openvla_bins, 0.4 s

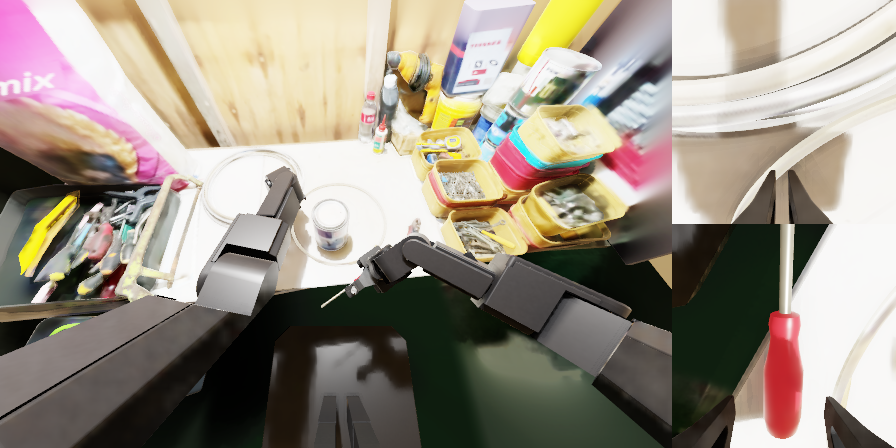R 100 139 612, -13 33 93, -57 -80 21, 50. L -149 -33 722, 0 49 87, 79 -54 30, 7. Base. Camera 633, 0 -50 -87

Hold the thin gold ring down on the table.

127 131 134 128 128 128 127 131 131 129 128 130 124 18 128 128 128
